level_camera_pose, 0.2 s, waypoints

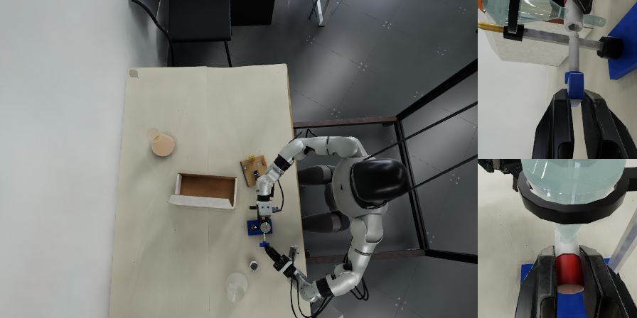R 97 1071 4, 0 36 -93, -100 0 0, 15. L 106 1067 -78, -69 17 70, 24 97 0, 8. Camera 1143, 0 97 25, 100 0 0
R524768251500536407400500500015 L527767230431517570524597500008

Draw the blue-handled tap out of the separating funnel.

R524768251501536407400500499012 L526767230431517570524597500002
